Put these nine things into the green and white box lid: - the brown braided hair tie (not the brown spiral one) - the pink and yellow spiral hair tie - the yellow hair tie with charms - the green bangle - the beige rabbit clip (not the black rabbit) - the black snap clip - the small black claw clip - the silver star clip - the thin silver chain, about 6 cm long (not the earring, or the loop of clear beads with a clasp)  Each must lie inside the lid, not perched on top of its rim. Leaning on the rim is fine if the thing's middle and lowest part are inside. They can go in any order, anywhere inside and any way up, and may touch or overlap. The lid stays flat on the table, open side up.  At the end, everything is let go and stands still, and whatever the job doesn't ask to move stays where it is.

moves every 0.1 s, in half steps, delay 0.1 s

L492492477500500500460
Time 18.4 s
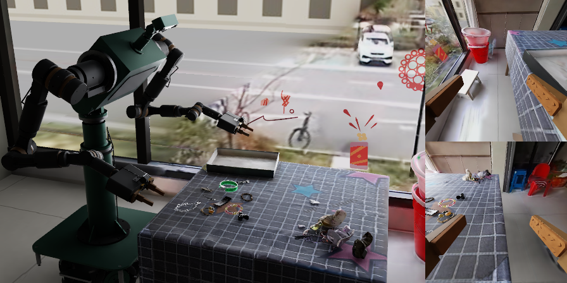C520 R460678599587537467465499406072e325662650 L550688798588536470468499405072e413674842

R497502497 L484490450500500500460
R497502497 L473488414504508505462
L463486386510516509474
L460494372518526515485
L456504361525538521495
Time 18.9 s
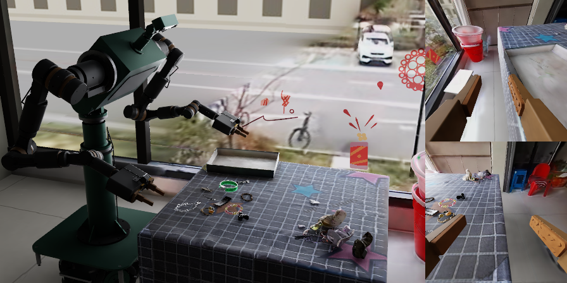C520 R460678600587537467465499406072e325662650 L543686778583544466461504408029e416676831

L461506369529544521500
L463508373534546524500
L467504380533548522500
L468502382532548523500
L475502388533544520500
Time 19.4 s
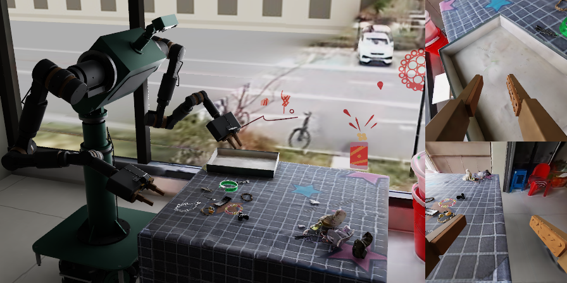C520 R460678600587537467465499406072e325662650 L531689746552573456425515436026e445681818

L473502389533546522500
L468508386534546524500
L469504379533544522500
L466510376533542520500
L463516375531540521500
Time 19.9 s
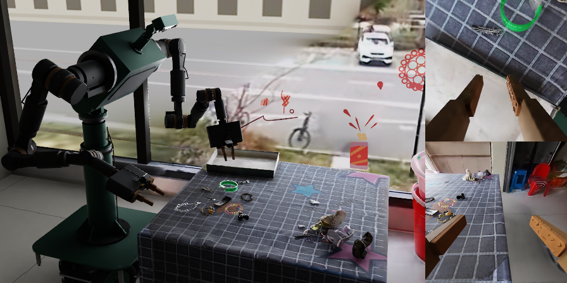C520 R460678600587537467465499406072e325662650 L521692716516594469403509478026e472670790

L468516388523530515500
L474522410517518511500e501434415
L480518433506508506500e483454436
L482512451
L489510476
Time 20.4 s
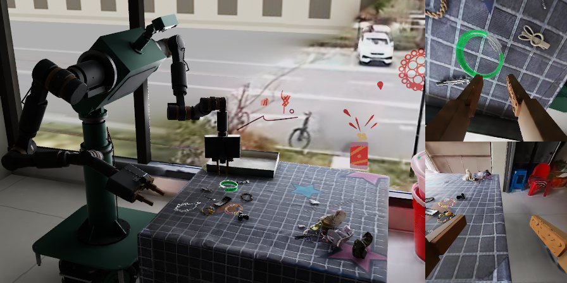C520 R460678600587537467465499406072e325662650 L513697691501598482400501499026e477654767

L496504495
hold
hold
L500504500
L499504498
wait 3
L496516495
L492530490
L490536491502502499500
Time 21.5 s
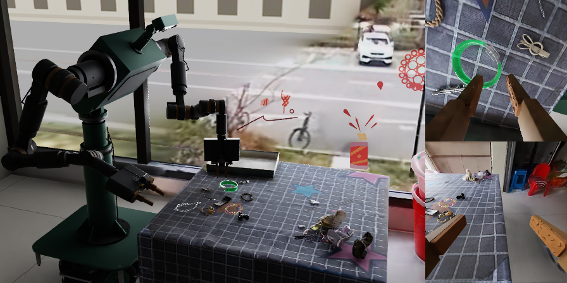C520 R460678600587537467465499406072e325662650 L513699688501598482400501499026e477653766

L492536490e479498488
L495530493e476498487
L494522494
L499514496501500502480
L499508498501500502480
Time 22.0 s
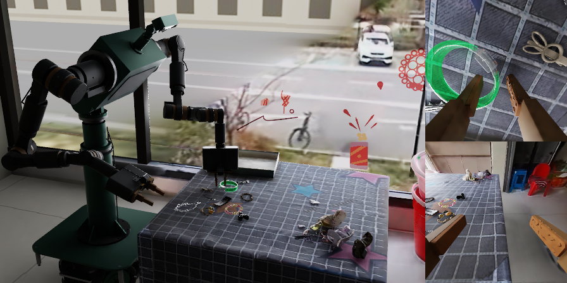C520 R460678600587537467465499406072e325662650 L511707687501599483400501500022e473653765

L500504500500500500488e487498494
Le487500494
L497500499
hold
hold
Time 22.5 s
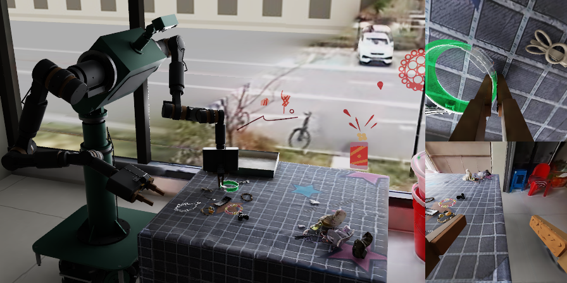C520 R460678600587537467465499406072e325662650 L512708686501599483400501499004e472653764

L499478498
L499456498
L500444500
L502438499
L501464497e488488483
L501488496e486494490
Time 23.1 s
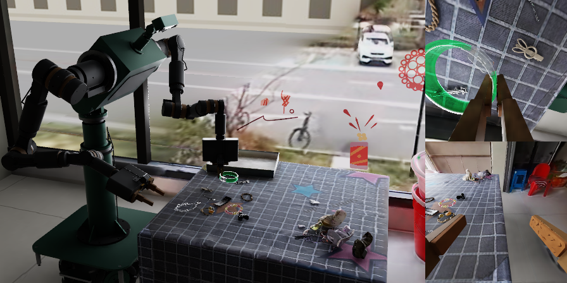C520 R460678600587537467465499406072e325662650 L512696687501599483400501500004e472650762

hold
hold
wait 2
L511488519
L521474539
L542478576497498499500
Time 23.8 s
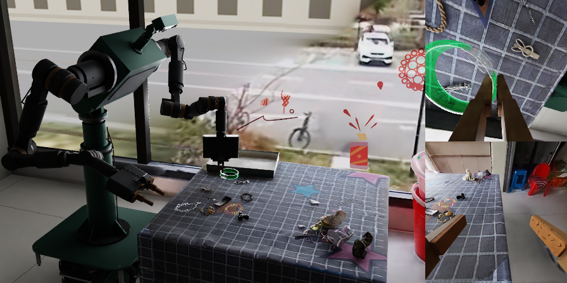C520 R460678600587537467465499406072e325662650 L512694689500599483400500500004e471651762

L561486605493494498500
L570494624492490501500e504544554
L568492624491490499500e506538551
L562502612493490498500
L557510599494494500500
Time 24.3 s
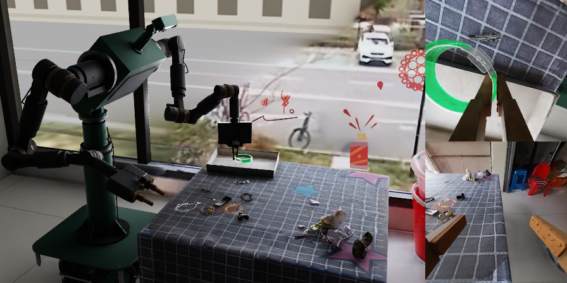C520 R460678600587537467465499406072e325662650 L529689717503597477400501494004e474660774

L540540569
L523566541497496499500
L507560521
L501544508
L499526503501502502516
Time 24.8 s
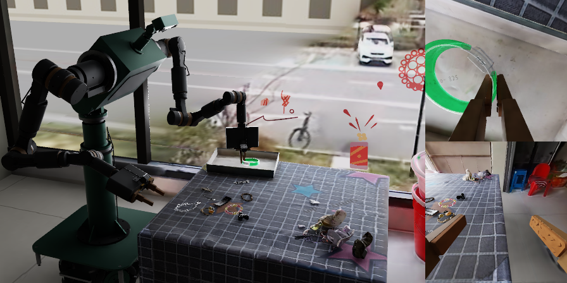C520 R460678600587537467465499406072e325662650 L536701731504596474400501490004e474667785

L498512501501502502516
L502504499502500499510
hold
hold
hold
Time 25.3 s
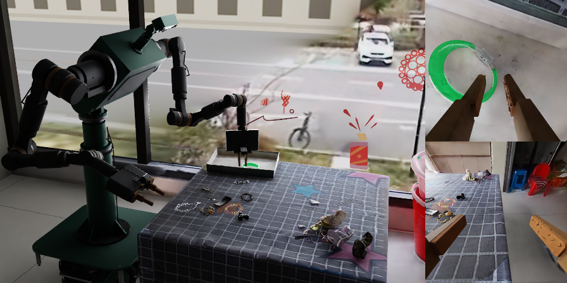C520 R460678600587537467465499406072e325662650 L536704731503597474400500491020e474667785

hold
L499474498
L499448496
L495436463493496498500
L489434434488492496500
L479464401481488494509
L473492372474482492509
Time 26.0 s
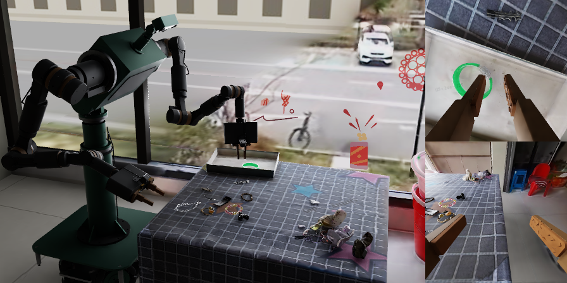C520 R460678600587537467465499406072e325662650 L535691721506595469401502486023e473664779

L466506364469478492500
L466508365466476489500
L464510366464476489500
L463510367465476491500
L468518369469478492500
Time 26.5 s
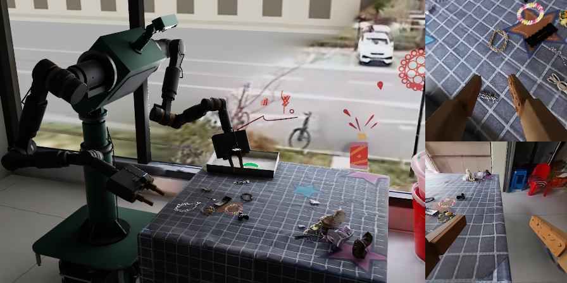C520 R460678600587537467465499406072e325662650 L529691685526579444407505463029e455663771

L471520368472482493500
L483522387479486495500
L492524407486490497500
L497518433494496500500e531480480
L501512451e542484487
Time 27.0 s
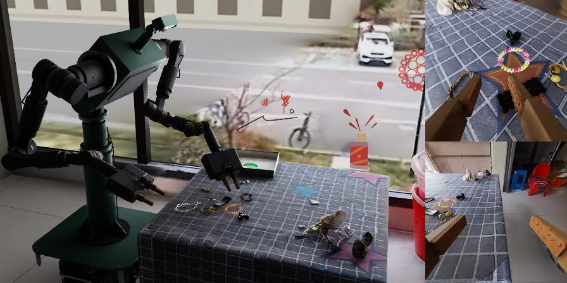C520 R460678600587537467465499406072e325662650 L524697654539565434414500449029e448658764

L506504476
L505498496
hold
hold
L509512488
L518524479
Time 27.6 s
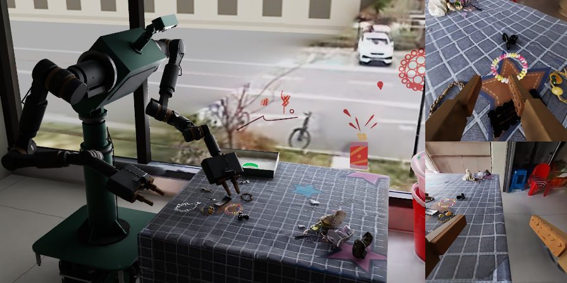C520 R460678600587537467465499406072e325662650 L525698649539564434414500450029e454655762

L521526475
L521524475
L517516481
L512510485
L509506488
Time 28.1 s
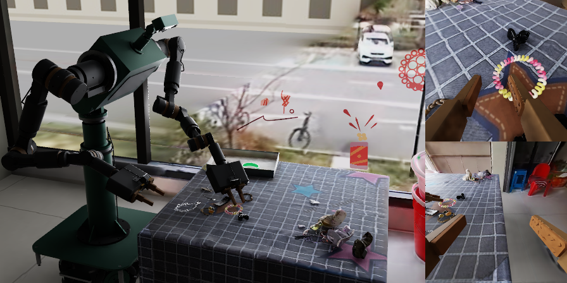C520 R460678600587537467465499406072e325662650 L529705644539564434414500450029e463650759

L506504494e520496501
L504504494e518498502
L507506495
L504504494499500498477
L504504494499500498477
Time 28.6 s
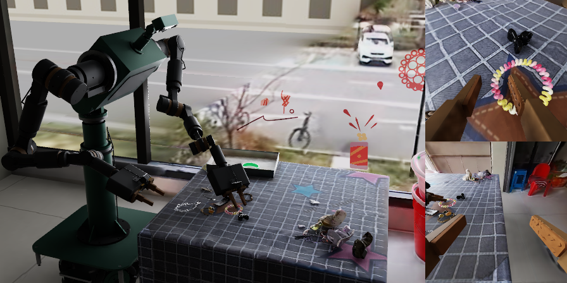C520 R460678600587537467465499406072e325662650 L530706641539564434414500450025e467648758

L503504497500500500486
hold
hold
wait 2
L501474502
L501448502
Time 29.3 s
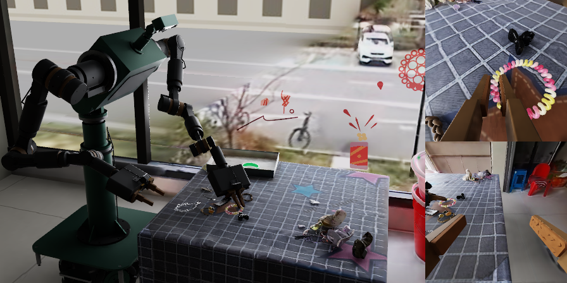C520 R460678600587537467465499406072e325662650 L531706641539564434414501449009e468647758

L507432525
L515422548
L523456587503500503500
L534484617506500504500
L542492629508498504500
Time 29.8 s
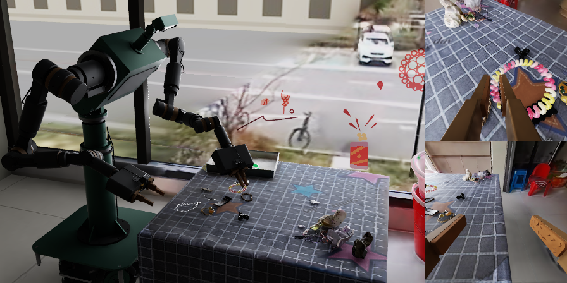C520 R460678600587537467465499406072e325662650 L535690655538566435413501450009e462655763

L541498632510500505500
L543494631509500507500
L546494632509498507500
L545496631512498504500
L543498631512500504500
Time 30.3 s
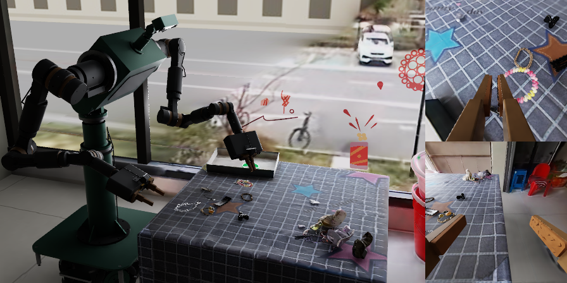C520 R460678600587537467465499406072e325662650 L546690691534574442414500450005e465666778

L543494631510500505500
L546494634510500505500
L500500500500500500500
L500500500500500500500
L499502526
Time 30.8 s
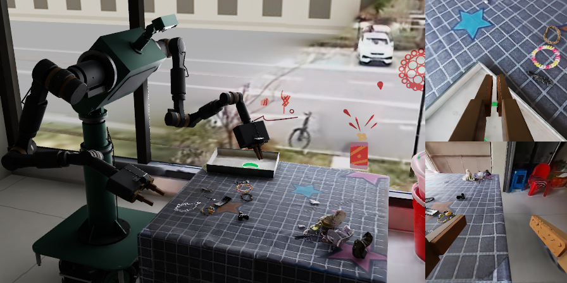C520 R460678600587537467465499406072e325662650 L553689713531579447414500450004e472669787

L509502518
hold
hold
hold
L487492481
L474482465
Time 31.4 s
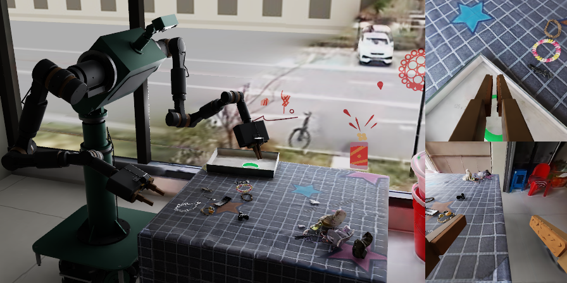C520 R460678600587537467465499406072e325662650 L553689716531579448414500450004e472669787

L448492434511500507500
L428506413519500512500
L422518401522502513525
L424526400527502516525
L437528412524502513517
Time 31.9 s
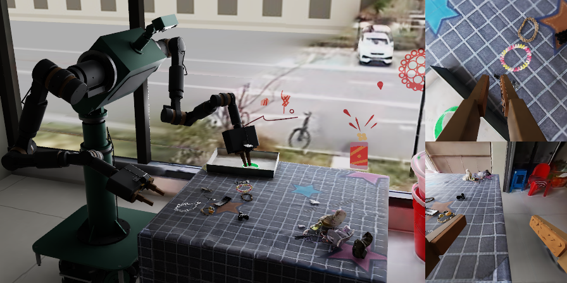C520 R460678600587537467465499406072e325662650 L537691696523589461414500449018e469661773

L455526427515500507505
L469528450508500505500e490466461
L483522464e489478474
L491510482
hold
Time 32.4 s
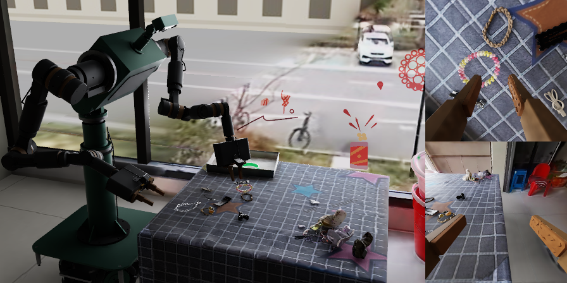C520 R460678600587537467465499406072e325662650 L528698681518594470413500450029e468651761

hold
hold
L504520494
L509540488502500499500
L507538491
L506530494
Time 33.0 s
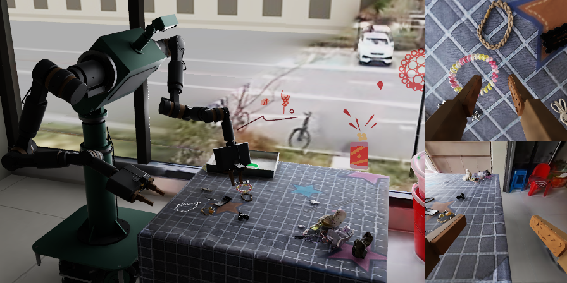C520 R460678600587537467465499406072e325662650 L528703679518594471413501450029e469651761

L505518496
L504508499
L501508497
L501506497
L502506499500500500477
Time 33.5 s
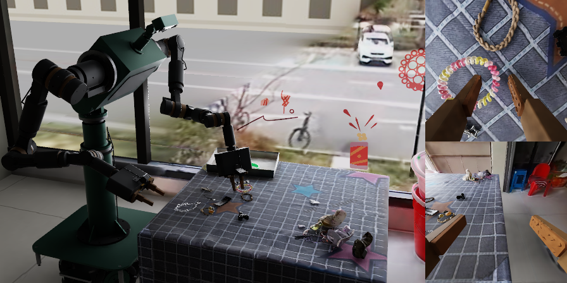C520 R460678600587537467465499406072e325662650 L529707678518594471413501450029e471650761

L502508499500500500477
L500506500500500500486
Le494496494
Le494496494
hold
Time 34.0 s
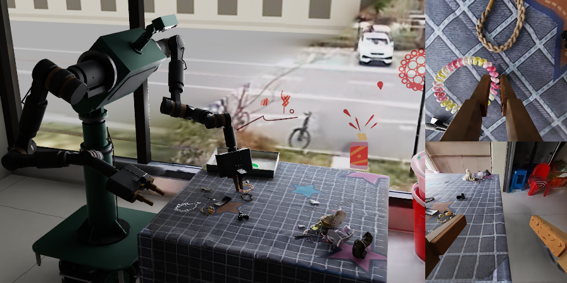C520 R460678600587537467465499406072e325662650 L531708678519594471414501450009e471650761

hold
hold
L500478500
L500454500
L500436519
L503420539
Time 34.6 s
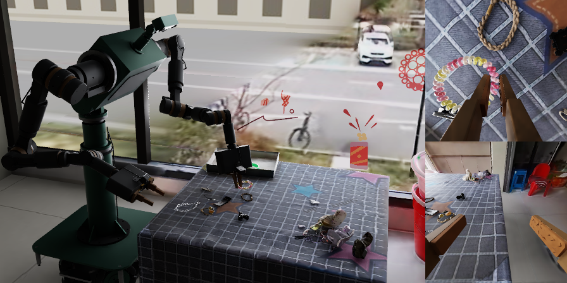C520 R460678600587537467465499406072e325662650 L530702679518594471414501450009e469650761

L506444575
L508472604
L505492621
L505498626
L508498629
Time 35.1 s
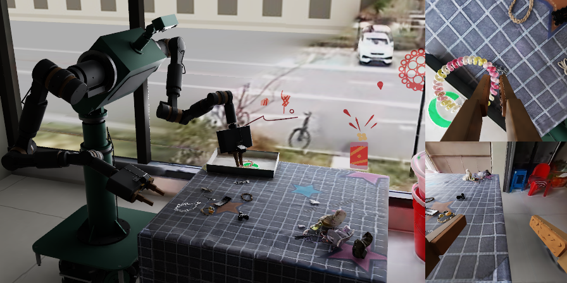C520 R460678600587537467465499406072e325662650 L531691704518594471413501450009e465658768

L510496628e487536545
L508498627e493532545
L508494623
L509514607
L508532588
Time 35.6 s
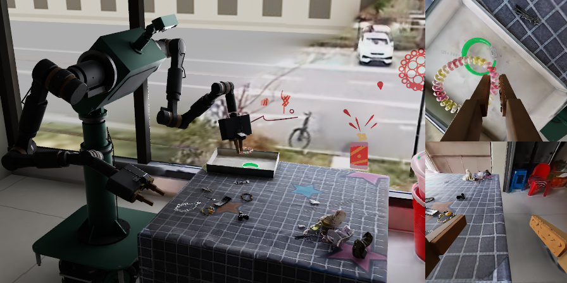C520 R460678600587537467465499406072e325662650 L533689737518594470413501450009e463668781

L501552557
L500564530
L497556516
L498540507
L498524501501500502514
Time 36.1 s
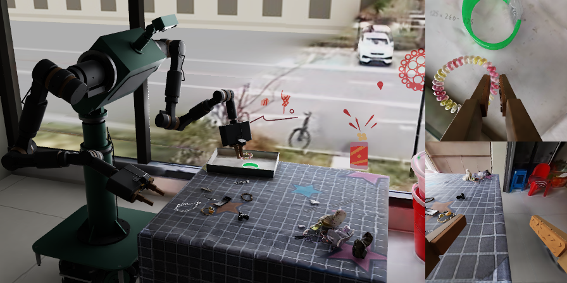C520 R460678600587537467465499406072e325662650 L534702747518594470414501450009e458674791

L498512501501500502514
L501504502500500500508
hold
hold
hold
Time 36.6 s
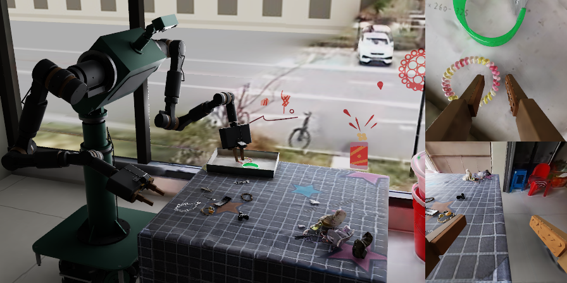C520 R460678600587537467465499406072e325662650 L534704747518594470414500450023e458674791

hold
L501478497
L501456496
L504442475500486500500
L505434454501474502500
L503458425501462504507
L505486402503450503507
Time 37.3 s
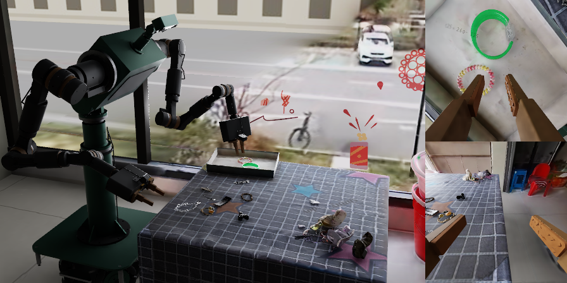C520 R460678600587537467465499406072e325662650 L535693741520595475422500437025e460669782

L501500397504446505500
L499508403502446506500
L503508401501448504500
L503510397504448505500
L505514409503458503500
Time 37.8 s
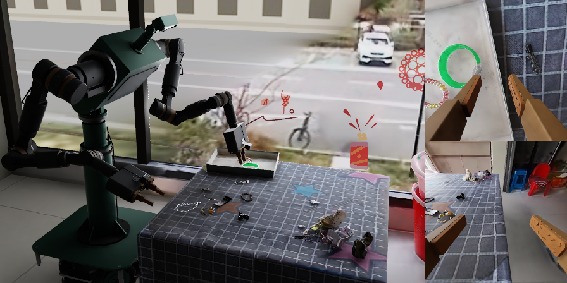C520 R460678600587537467465499406072e325662650 L536695715526596490464500407030e458655763

L509518420501470502500e545454471
L509520443501484502500e545474490
L513516466502496499500
L506510487
hold
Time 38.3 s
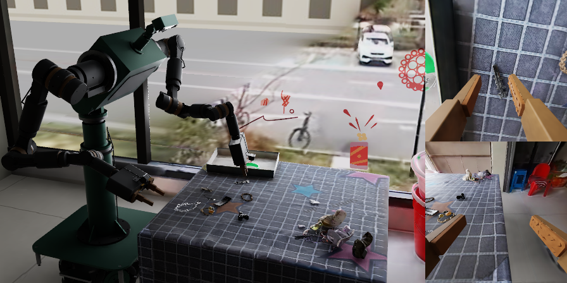C520 R460678600587537467465499406072e325662650 L537699698526597496483501402030e466646756

hold
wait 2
L502520499
L502538499
L503534501
L506528500
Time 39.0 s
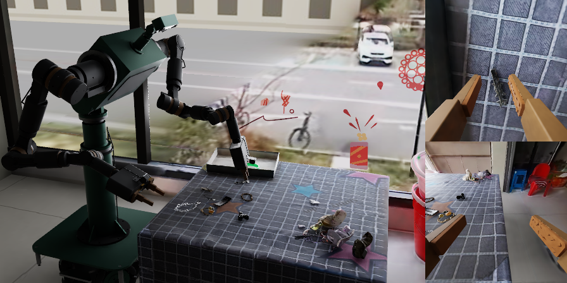C520 R460678600587537467465499406072e325662650 L539703698526596496483500401030e467646757

L504518501
L503508501
L502506499e512508510
L502506499e512510510
L503506501499500498476
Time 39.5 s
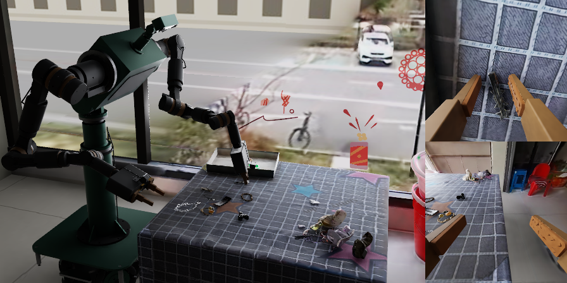C520 R460678600587537467465499406072e325662650 L539708698525597496483500401030e469647758

L500506500500498500476
L500502500500498500484
hold
hold
hold
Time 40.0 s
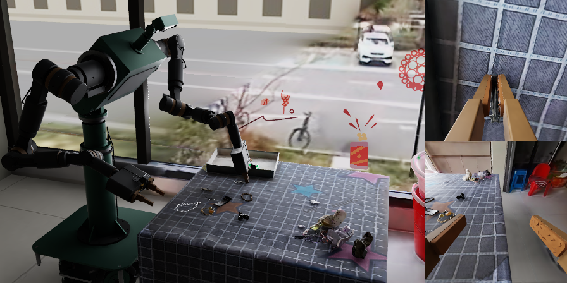C520 R460678600587537467465499406072e325662650 L539708698526596495484500401006e469648759

hold
L500478500500500500505
L500454500
L509430512500502500500
L514412521
L535434549497504499500
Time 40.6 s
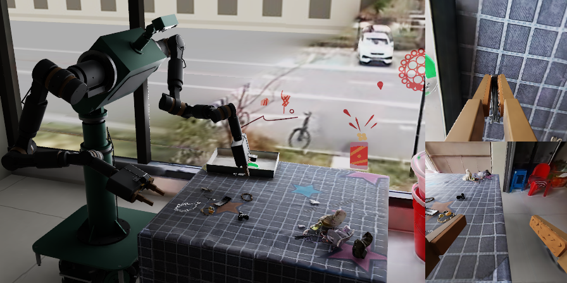C520 R460678600587537467465499406072e325662650 L540698701525597497484501401006e470647758

L552464579498506501500
L562482601500504500500
L567494610500506500500
L569498613500506500500
L568496612501506497500
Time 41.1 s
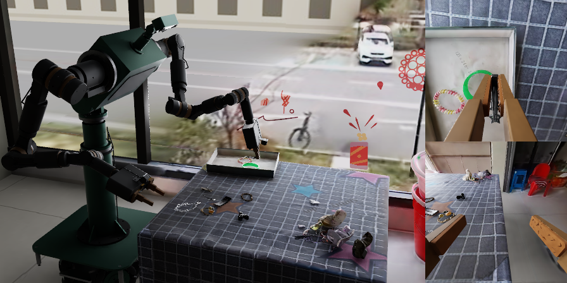C520 R460678600587537467465499406072e325662650 L554690724524597494477500403006e476652766

L561514597
L551534582500502500500
L529552551
L514566527
L502558510
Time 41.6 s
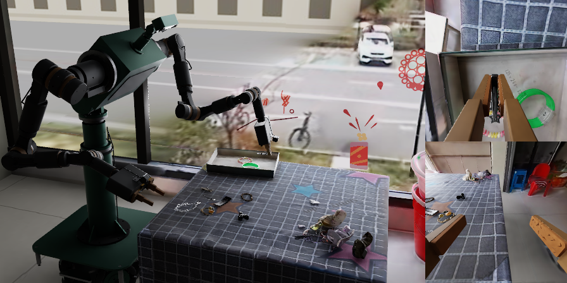C520 R460678600587537467465499406072e325662650 L567697744525596493474500403006e483658778

L499538504
L499522503500500500519e502510516
L500512500500500500519e505508513
L501506502502500499512
hold
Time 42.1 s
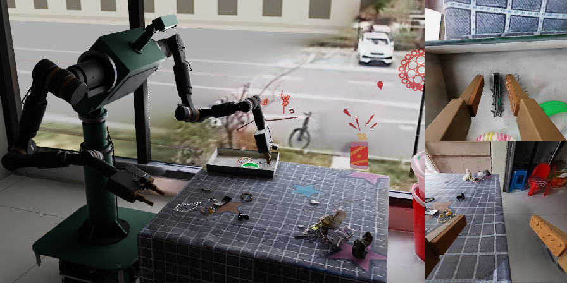C520 R460678600587537467465499406072e325662650 L567705745525597493474500403024e483660781

hold
hold
L500474500
L499450498
L490436472497504499500
L479428448497510497500
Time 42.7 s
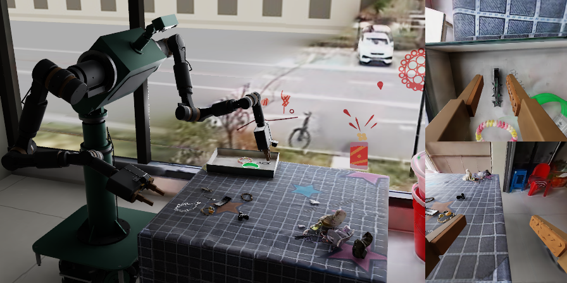C520 R460678600587537467465499406072e325662650 L566700744524597494474500403025e483659779

L464454413495520491500
L454486389493526488500
L443502378492532490500
L441508379491536488500
L441510379491536486500
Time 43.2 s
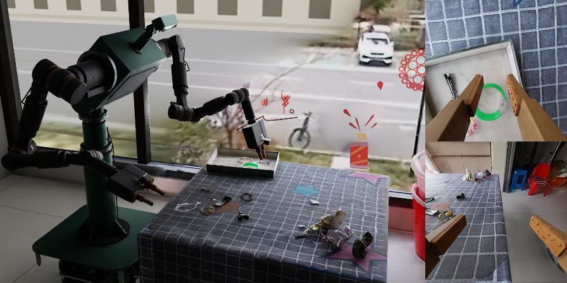C520 R460678600587537467465499406072e325662650 L556691718531593481453498412025e477657772

L441510379491536488500
L443512378493534488500
L449514382494530489500
L458520396495524493500e482478468
L473522414498516494500e488474466
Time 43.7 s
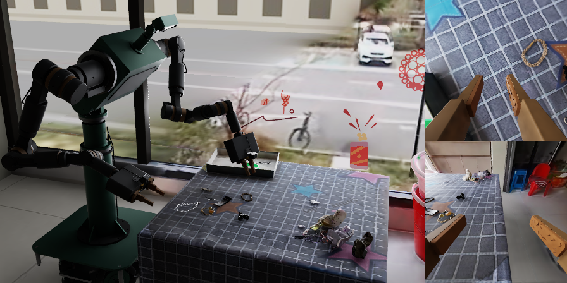C520 R460678600587537467465499406072e325662650 L542694685533588465428499431025e470656767

L481520435499508496500
L490514455
L496508478
L500500494
hold
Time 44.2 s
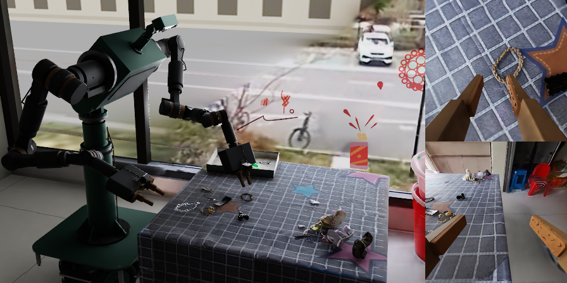C520 R460678600587537467465499406072e325662650 L537699672533587462423501436025e470651761

hold
L507512495
L511524490
L513530489
L513528489
L509522490
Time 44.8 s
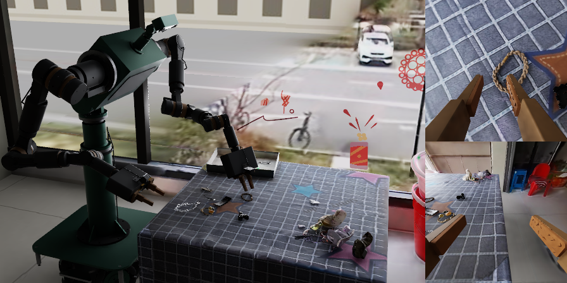C520 R460678600587537467465499406072e325662650 L540703669533586462424501435025e472649761

L508516493
L505510496
L504506499
L501506497
L503504497
